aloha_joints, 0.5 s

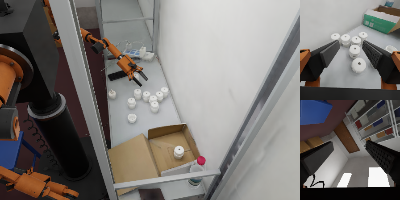R joints 73 -95 -68 -73 6 142 34, -199 -212 80, -90 44 -5, -40 -76 51, 73. L joints -82 -53 131 -119 -13 32 -10, 483 236 128, 60 -57 -56, -69 -72 0, 55. Camera 331 -744 1008, 13 68 -72, 98 -18 1
[-1.429, -0.920, 2.291, -2.083, -0.220, 0.553, -0.178, 0.75, 1.276, -1.654, -1.182, -1.266, 0.110, 2.483, 0.587, 1.00]

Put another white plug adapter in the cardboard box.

[-1.155, -0.574, 2.067, -2.070, -0.379, 0.199, -0.193, 0.76, 1.276, -1.654, -1.182, -1.266, 0.110, 2.483, 0.587, 1.00]
